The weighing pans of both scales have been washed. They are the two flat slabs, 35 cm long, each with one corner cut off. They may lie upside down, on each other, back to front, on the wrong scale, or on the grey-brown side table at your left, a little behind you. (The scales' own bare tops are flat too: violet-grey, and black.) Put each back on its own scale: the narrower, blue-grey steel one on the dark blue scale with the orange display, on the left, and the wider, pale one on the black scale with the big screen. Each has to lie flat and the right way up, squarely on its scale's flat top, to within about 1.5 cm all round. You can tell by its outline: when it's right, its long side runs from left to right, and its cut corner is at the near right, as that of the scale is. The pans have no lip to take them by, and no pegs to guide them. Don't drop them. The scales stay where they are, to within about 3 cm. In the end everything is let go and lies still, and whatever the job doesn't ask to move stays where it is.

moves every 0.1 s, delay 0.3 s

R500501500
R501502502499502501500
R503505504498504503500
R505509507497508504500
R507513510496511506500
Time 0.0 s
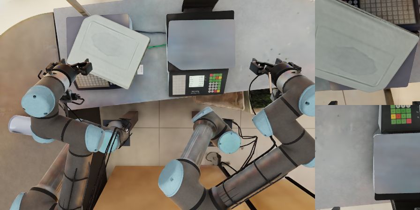C595 R600712277498588547400497502087 L417709279500588548400499502088

R509517513495514508500
R510521516493517509500
R511526519492520510500
R511530521491523511500
R511534523490526511500
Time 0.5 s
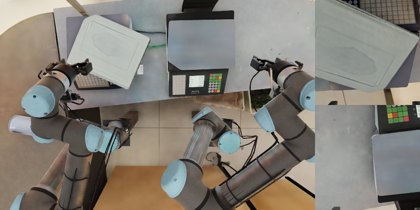C595 R601714278498589545401493509087 L417709279500588548400499502088

R511537525489528511500
R510541527489530510500
R509544529488531510500
R508547530488533509500
R506550530488534508500
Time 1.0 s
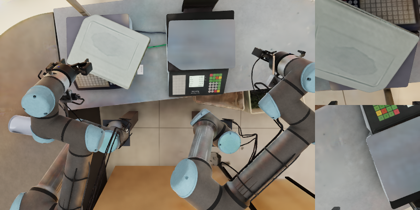C595 R604723284497593537407484532087 L417709279500588548400499502088

R504552530488535507500
R502554530488535506500
R500555530488535504500
R498556529489535503500
R496555527490534502500
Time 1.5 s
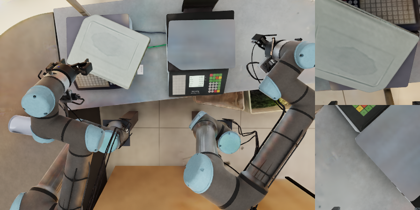C595 R607738294498597524427482566087 L417709279500588548400499502088

R494555526490533501500
R493553524491531500500
R492552521492530499500
R492549519493528498500
R491545517494526497500
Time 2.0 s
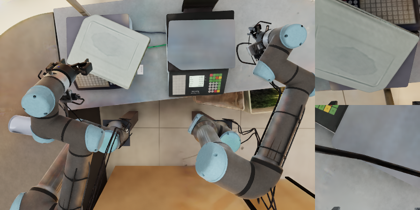C595 R606755302501599513456489589087 L417709279500588548400499502088

R491541515494523497500
R492537512495520497500
R493531510496517497500
R494524509497513497500
R496517506498509498500
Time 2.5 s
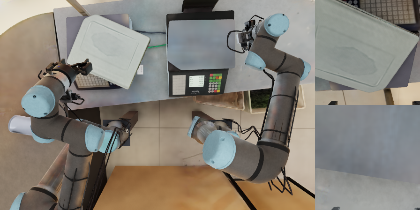C595 R603770307506600504483497599087 L417709279500588548400499502088

R497511505499506498500
R498506503500503499500
R499503502
R500502501
hold
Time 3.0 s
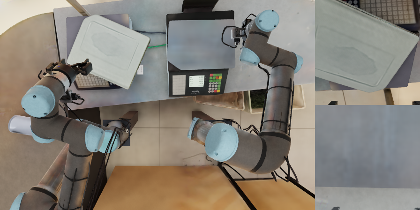C595 R602777309508600500496500600087 L417709279500588548400499502088

hold
hold
hold
hold
hold
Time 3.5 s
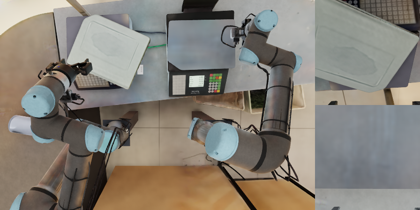C595 R602777310509600500497500600087 L417709279500588548400499502088

hold
R496501500
R493503500500500502500
R489504500
R487505500500501503500
R485506500500501503500
R485507500500500503500
R485507500500500503500
R485508500500500503500
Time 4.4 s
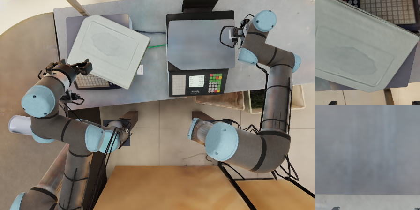C595 R599778310508600500497500600087 L417709279500588548400499502088

R488507500
R491506500
R494505500
R496504500
R498504500
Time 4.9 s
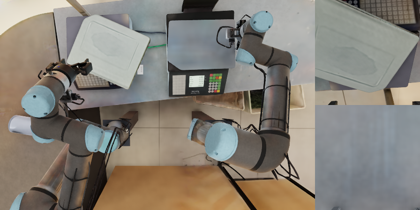C595 R595780309505600500497500600087 L417709279500588548400499502088

R498504500
R499504500
R499504500
R499504500
R499504500
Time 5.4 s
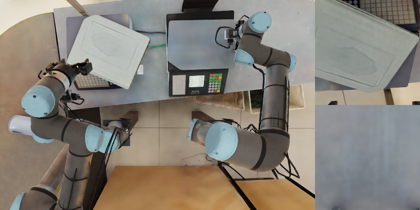C595 R594782309504600500497500600087 L417709279500588548400499502088

R499504500
R500500500
hold
R500499499
hold
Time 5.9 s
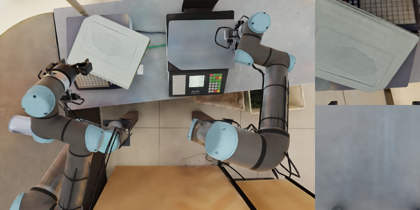C595 R594782309504600500497500600087 L417709279500588548400499502088

R505496499
R510494500
R515494500
R520494501
R522495502
R523496502
R518500501
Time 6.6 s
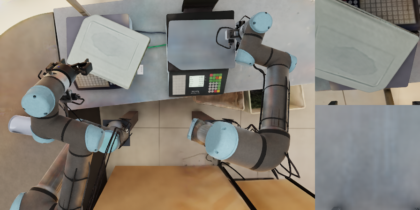C595 R596782309504600500497501600087 L417709279500588548400499502088

R513505501
R507509501
R503511501
R497511500
R493508500
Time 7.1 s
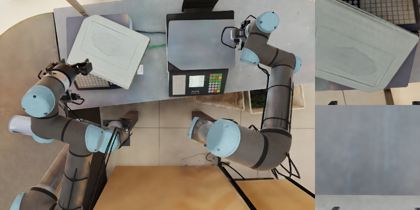C595 R601782309504600500497500600087 L417709279500588548400499502088

R488505500
R483502500
R480501499
R478499499
R479499499
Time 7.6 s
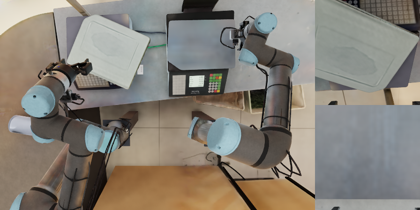C595 R600784309504600500497500600087 L417709279500588548400499502088

R478498499
R477498499
R476498499
R500500500
hold
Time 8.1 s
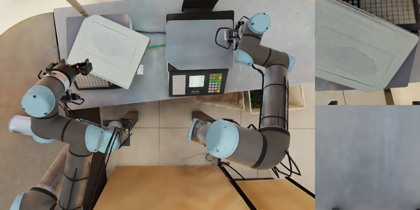C595 R595785309504600500498500600087 L417709279500588548400499502088

R505500500
R506500500
R505499500
R503499500
R505499501
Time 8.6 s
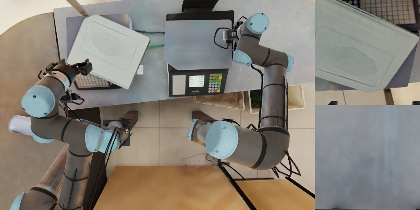C595 R594785309504600500497500600087 L417709279500588548400499502088

R508499501
R503499501
R497499501
R489498501
R483498501
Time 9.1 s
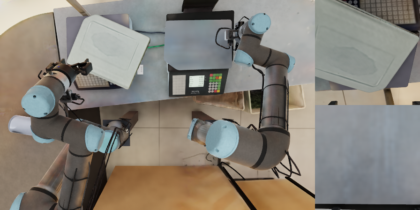C595 R595785309504600500497500600087 L417709279500588548400499502088

R481498500
R479497500
R478497500
R475497499
R479498499
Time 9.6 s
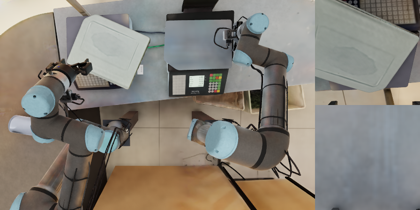C595 R593785309504600500498500600087 L417709279500588548400499502088

R478498499
R478498499
R476498498
R479499499
R479499499
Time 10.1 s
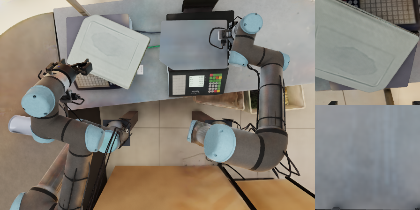C595 R587784309504600500498500600087 L417709279500588548400499502088

R480499499
R482499499
R486493499
R500500500
hold
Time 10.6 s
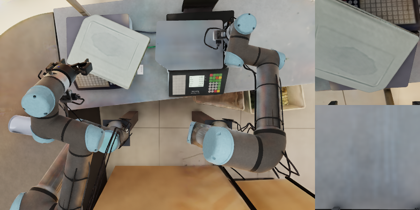C595 R582784309504600500498500600087 L417709279500588548400499502088

hold
R502501501
hold
R504502500
R506503500
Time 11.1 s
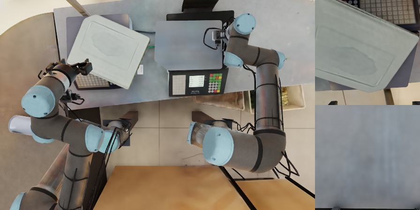C595 R581783309504600500498500600087 L417709279500588548400499502088

R502503500
R498503500
R491501499
R485499499
R481497499
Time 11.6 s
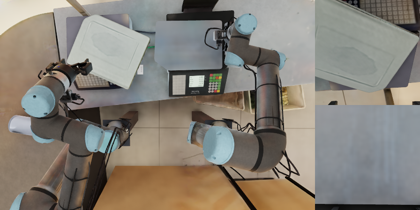C595 R583784309504600500498500600087 L417709279500588548400499502088

R483497499
R487491499
R490485500
R496471500
R501459501
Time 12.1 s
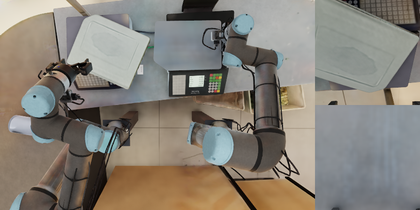C595 R580784308504600500498500600087 L417709279500588548400499502088

R502464501
R502472501
R501483500
R500490500
R500494500
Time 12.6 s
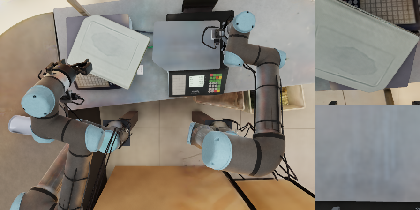C595 R578777308504600500498500600087 L417709279500588548400499502088

R499496500
R499497501
R499498501
hold
hold
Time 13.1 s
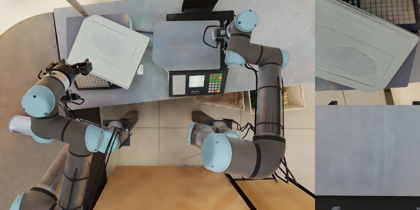C595 R579774308504600500498500600087 L417709279500588548400499502088

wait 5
R502501499499501501500
R506502499497502502500
R511504498494505504500
R519505497491508506500
R526507496488512509500
R533507494484516511500
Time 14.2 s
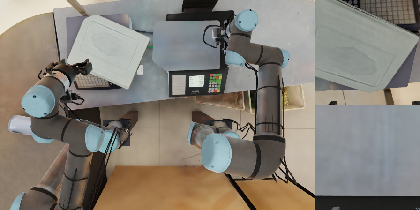C595 R579774308503600499498501600087 L417709279500588548400499502088

R539506492481520514500
R545504489478523517500
R549501486476527520500
R553497484475530522500
R556493482473533524500
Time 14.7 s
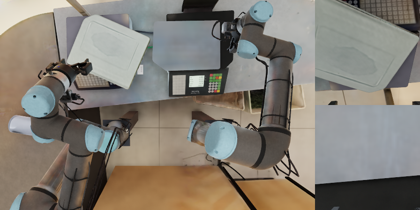C595 R587776307493599486510515598087 L417709279500588548400499502088

R558487481473535526500
R560481481472537528500
R562475481472538530500
R565469482472540531500
R567464482473540532500
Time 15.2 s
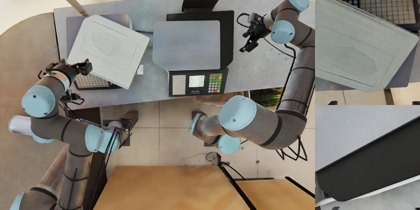C595 R603775302464587467532545583087 L417709279500588548400499502088

R569460483474540532500
R571457484475540532500
R573456485476539531500
R574455486477538530500
R574457487479535529500
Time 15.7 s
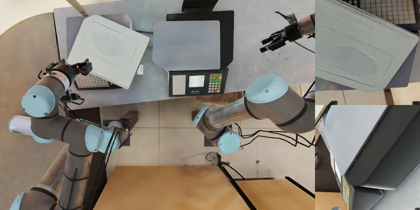C595 R622766297426560468540577550087 L417709279500588548400499502088

R572459487481533528500
R568462487483530526500
R562467488486526523500
R555472488488522519500
R545478490491517516500
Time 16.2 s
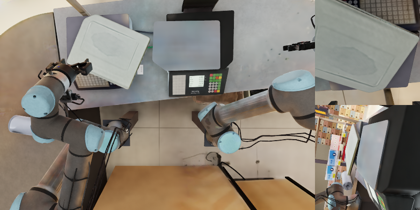C595 R643753293404528491526595516087 L417709279500588548400499502088

R533484492493513511500
R522490495496508507500
R513494497498505504500
R507497498499503502500
R504499499
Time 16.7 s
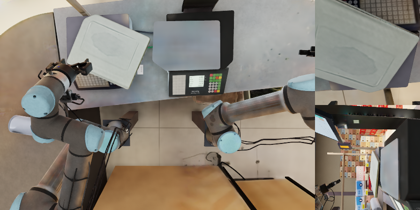C595 R658745290401509510509600501087 L417709279500588548400499502088

R502500499
hold
hold
hold
hold
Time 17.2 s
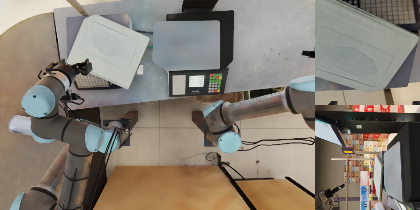C595 R661743289401507513507600499087 L417709279500588548400499502088

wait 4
L503505501498502502500
L510518503494508506500
L522537505487516513500
L535559505479528522500
L547580502471540532500
L556595496463552541500
L562602488457563549500
L563602480453572556500
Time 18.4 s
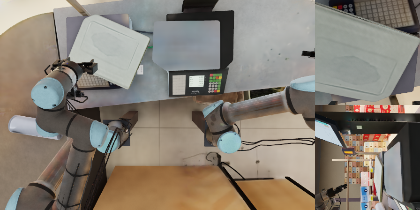C595 R661744289401507514507600499087 L422716280496592540401490514088

L561595473449580562500
L558582469447585566500
L555566468446586569500
L554548471447585571500
L554532475449581572500
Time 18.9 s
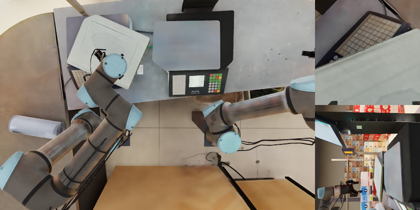C595 R661744289401507514507600499087 L440746276463592509446470578088

L555519479453574571500
L555509483459566567500
L553503485466556561500
L547500488473544551500
L537498491481532539500
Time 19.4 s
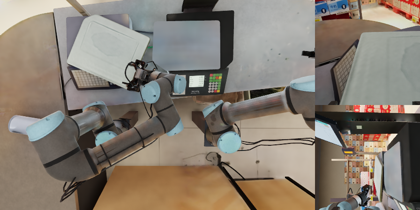C595 R661744289401507514507600499087 L456761267418553523536517592088

L525498494489520525500
L515499496494512515500
L508500498497506508500
L504500499498503504500
hold
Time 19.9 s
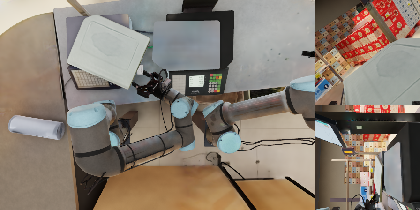C595 R661744289401507514507600499087 L469762264416521550551561561088

hold
hold
hold
hold
hold
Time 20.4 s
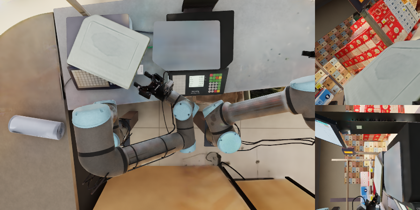C595 R661744289401507514507600499087 L470761264417518553550565557088

L499505500495503504500
L498511500490506508500
L497516500485509512500
L497519500481511514500
L496521500480511516500
L496521500479512518500
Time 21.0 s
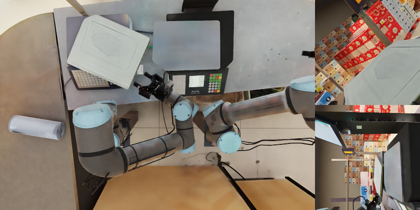C595 R661744289401507514507600499087 L470762264418517554550568554088

L494521500480512519495
L493521500480512520495
L492520500481512521493
L491519501482512522490
L490518502483511523494
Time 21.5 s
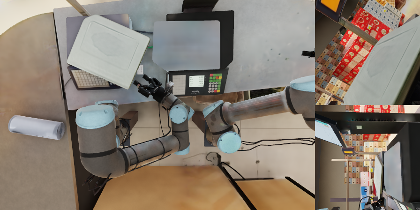C595 R661744289401507514507600499087 L469768264422515561541585532088

L489517502485511524500
L487516503486511525495
L485514503488511526500
L484511507491509522490
L483508510493507517490
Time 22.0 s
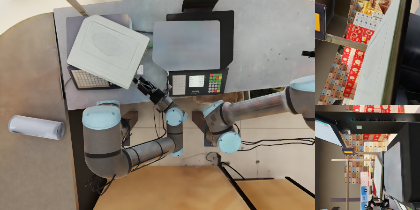C595 R661744289401507514507600499087 L466774264427509567523597511078

L485505510496505512491
L485504512498503507480
L484502514499502504487
L485502515499501502489
L487501513500500501481
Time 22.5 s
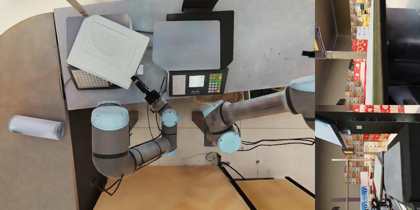C595 R661744289401507514507600499087 L462777266432501573502600501069

L489501511500500500489
L493500507500500499460
L495500505500500499460
L497500503500500499460
L498500501500500499460
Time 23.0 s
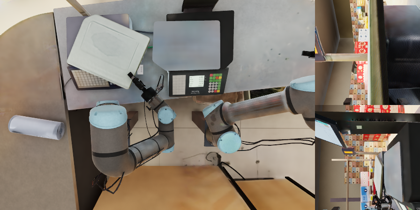C595 R661744289401507514507600499087 L457778270433499574499600500054

L499500501500500499464
L499500500500499500480
L500500500500499500480
L500500500500499500480
hold
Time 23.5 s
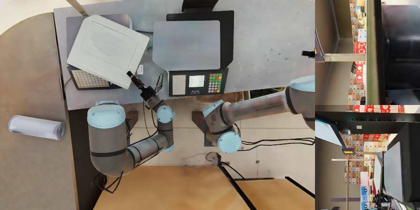C595 R661744289401507514507600499087 L457778271433500574500600500020

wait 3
L500496500
L500492500
L500483500
L500475500
L502466498
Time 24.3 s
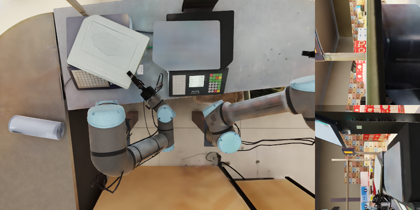C595 R661744289401507514507600499087 L457778271433500574500600500020

L503459496
L505463496501509500490
L507468497501516500490
L510469502502523500490
L512469508503527501490
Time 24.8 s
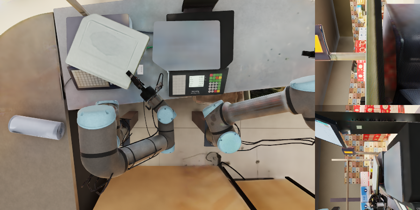C595 R661744289401507514507600499087 L457770270432500574499600500021

L517461514504530501490
L521454519504531502490
L523446522504530503490
L524441524503528503490
L518454518502521503490
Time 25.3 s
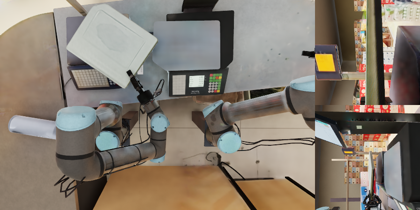C595 R661744289401507514507600499087 L460759272450498587499600502021

L513468512501514502490
L507482507501508501490
L503491503500504500490
L501496502
hold
